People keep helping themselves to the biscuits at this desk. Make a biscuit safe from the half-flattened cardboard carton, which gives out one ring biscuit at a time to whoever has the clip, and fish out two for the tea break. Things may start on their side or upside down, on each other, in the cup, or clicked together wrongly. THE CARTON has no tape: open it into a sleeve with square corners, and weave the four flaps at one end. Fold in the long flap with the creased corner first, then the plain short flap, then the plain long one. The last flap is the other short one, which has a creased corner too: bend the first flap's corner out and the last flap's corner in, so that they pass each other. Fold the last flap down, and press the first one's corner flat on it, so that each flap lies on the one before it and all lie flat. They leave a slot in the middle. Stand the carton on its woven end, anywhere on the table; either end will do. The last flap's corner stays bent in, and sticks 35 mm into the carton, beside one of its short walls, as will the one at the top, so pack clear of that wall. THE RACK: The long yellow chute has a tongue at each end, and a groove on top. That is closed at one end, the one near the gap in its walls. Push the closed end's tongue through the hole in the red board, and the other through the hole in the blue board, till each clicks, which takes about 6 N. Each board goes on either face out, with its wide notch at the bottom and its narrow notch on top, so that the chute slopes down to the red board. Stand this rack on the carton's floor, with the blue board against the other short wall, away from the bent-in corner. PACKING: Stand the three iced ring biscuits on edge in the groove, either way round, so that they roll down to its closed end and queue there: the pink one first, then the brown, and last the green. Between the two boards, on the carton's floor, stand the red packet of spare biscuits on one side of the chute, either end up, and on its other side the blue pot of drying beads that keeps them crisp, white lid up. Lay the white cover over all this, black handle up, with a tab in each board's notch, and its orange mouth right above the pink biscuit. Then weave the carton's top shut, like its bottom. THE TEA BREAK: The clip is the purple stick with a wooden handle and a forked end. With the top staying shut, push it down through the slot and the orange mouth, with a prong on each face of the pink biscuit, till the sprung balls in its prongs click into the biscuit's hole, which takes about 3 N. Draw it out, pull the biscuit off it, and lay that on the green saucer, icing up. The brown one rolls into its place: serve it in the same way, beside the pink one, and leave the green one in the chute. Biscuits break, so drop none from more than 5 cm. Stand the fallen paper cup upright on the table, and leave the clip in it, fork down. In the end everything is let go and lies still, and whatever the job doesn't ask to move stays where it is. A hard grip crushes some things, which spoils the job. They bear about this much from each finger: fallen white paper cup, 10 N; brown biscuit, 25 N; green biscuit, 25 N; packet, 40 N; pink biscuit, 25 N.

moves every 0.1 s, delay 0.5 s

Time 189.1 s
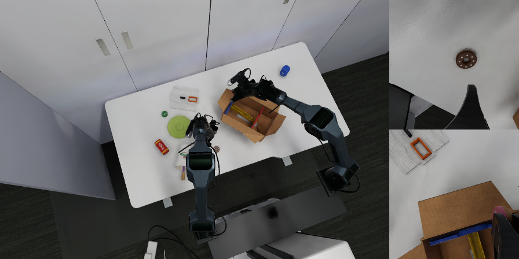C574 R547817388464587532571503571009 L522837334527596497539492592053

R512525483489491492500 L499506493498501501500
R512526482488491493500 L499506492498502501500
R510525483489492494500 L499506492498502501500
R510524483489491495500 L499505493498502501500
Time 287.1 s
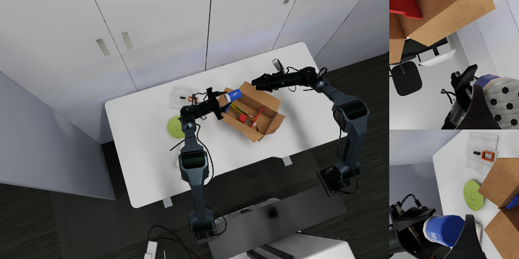C574 R569799388415552506553585503054 L539797372578539549464463586044

R545514503511500484500 L513511498508511511490
R542513503510500485500 L511510498508510510490
R544513503510500484500 L511510498508511511490
R546513501510499483500 L512511499509512512490
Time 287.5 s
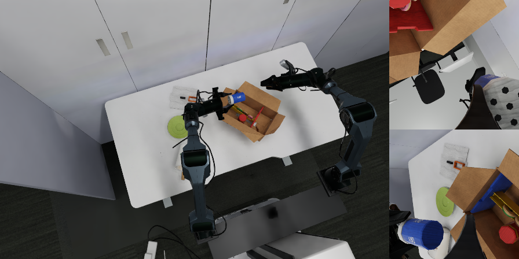C574 R581802390423563514564576513054 L543800371579545542480453586044

R542512500509499485500 L511510499508511511490
R543511499509498484500 L511510499508511511490
R546510498510498483500 L511511500509512511490
R542509498509498485500 L509509500508510510490
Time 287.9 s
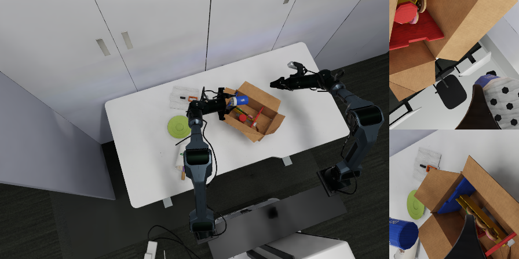C574 R593804391433571521574564522054 L546803370578550537496445583044

R543509497509498484500 L509510500509511511490
R545508495509497483500 L510510501510512512490
R541507496508498485500 L509509502509511510490
R543507495508497483500 L509509502509511510490
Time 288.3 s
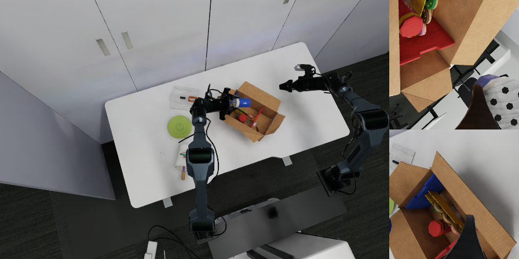C574 R605806390443578526582549530054 L549806370576557532513438578044

R545506493508497482500 L509509502510512511490
R540505494507497484500 L508508501509510510490
R541505492507496483500 L508508501509511511490
R544504491507495482500 L509509502510512511490
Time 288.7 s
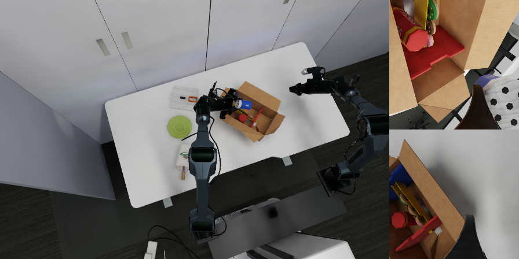C574 R620808388456583533587531538054 L552808370572563527532434568044

R538503492506496485500 L507508503509511510490
R540502491507496483500 L507508503510511510490
R542502488507495481500 L508508504511513511490
R535502491506496484500 L507506504509510509490
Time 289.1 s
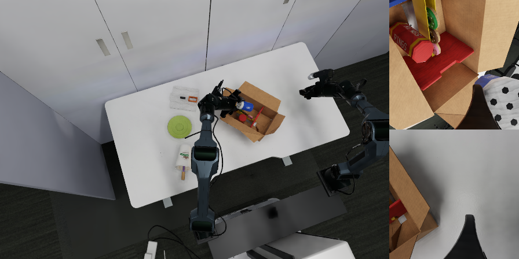C574 R631808386468586538589514544054 L555811370569569524547433557044

R537501489506495483500 L507506504510511510490
R540500487506493481500 L508507505511513512490
R532500490505495485500 L506505505509510510490
R533499488505494483500 L507505506510511510490
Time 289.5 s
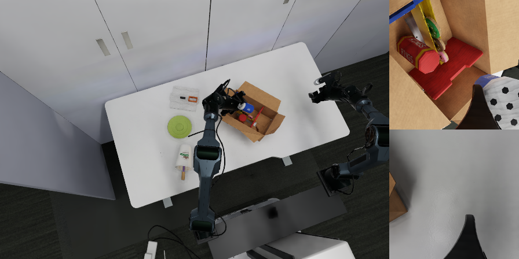C574 R641808383478588542587498549054 L556813370564573523559434546044

R536498485506493481500 L507505506511513511490
R541497481506491477500 L508506508514515514490
R541496480506490476500 L509505509515516515490
R528497488504493483500 L510504510515516515490
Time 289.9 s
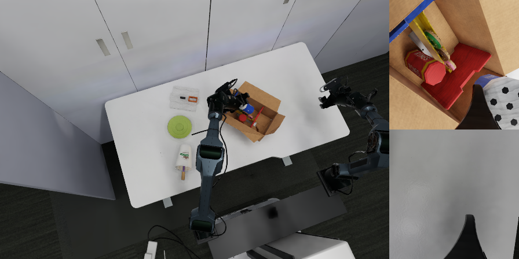C574 R653808379491588547580478555054 L558815371558579522573438529044

R515498495502496491500 L509503511515516514490
R507500499501499496500 L509502511515516514490
R505500500 L509501512515516515490
R504501500 L509499513515516515490
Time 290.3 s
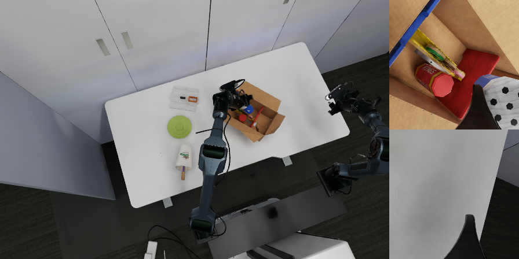C574 R663807374503586552570462560054 L560816372552583523582445513044

R504501500 L510498513515516515490
R503501500 L510497513515516515490
R502501500 L510496512515516515490
L511495512515516515490
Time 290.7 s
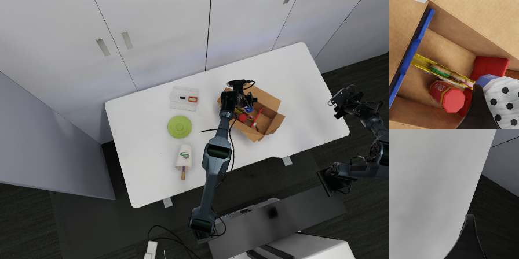C574 R667806372508584554563454563054 L562817375543587526590458490044

L511494513516516515490
L510501513513513512490
L509508512509510510490
L506518508504506507490
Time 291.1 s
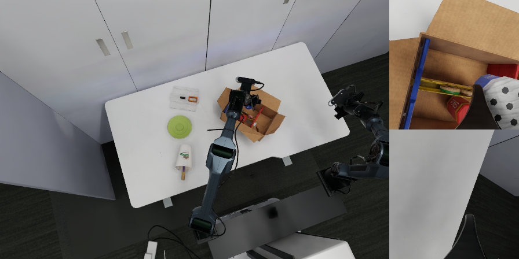C574 R668806372509583554562452562054 L565817379532589533592479466044

L504523504500504504490
L502524501498502503490
L502515500
L502511500
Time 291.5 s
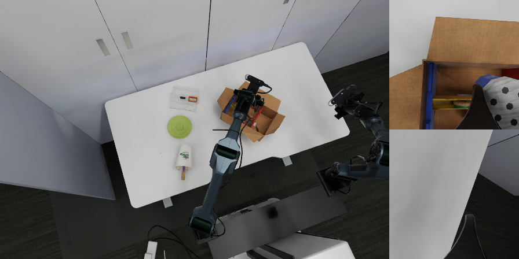C574 R668806372510583554562452562054 L567817382526588539588496452044

L502509501500501501490
L502509501
L502510501499501501490
L502510500
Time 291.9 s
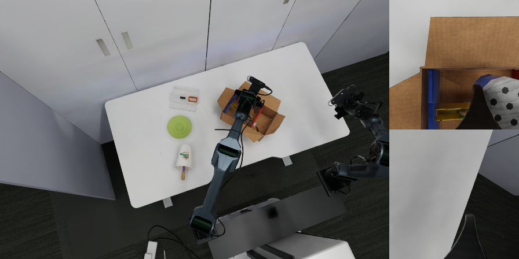C574 R668806372510583554562452562054 L568825383523590538586500448044

L501509500
L501509500500500501490
L500507501
L501505501
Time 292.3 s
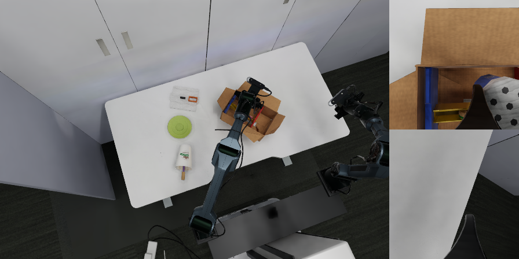C574 R668806372510583554562452562054 L568828383523590537586500448044

L501502501
L501500502
L502500502
L502498503
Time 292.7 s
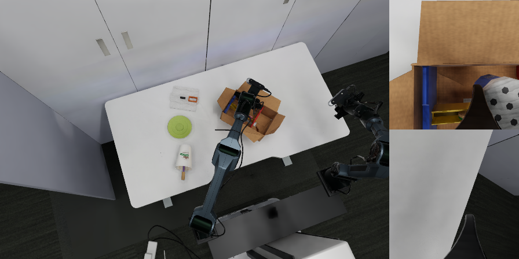C574 R668806372510583554562452562054 L568830382522591535586499448044

L502498502
L502498502
L502499501
hold
